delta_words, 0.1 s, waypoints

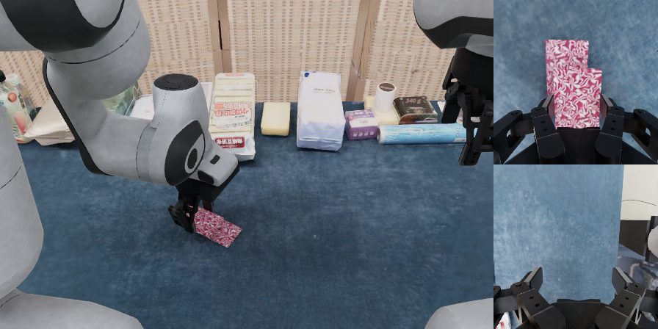R 288 425 487, 1 100 0, -4 0 -100, 85. L -124 708 590, 0 100 0, -51 0 -86, 54. Camera 748, -3 69 72, 100 4 0

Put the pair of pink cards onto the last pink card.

L right 12 down 1 near 1 ccw 1 close 9
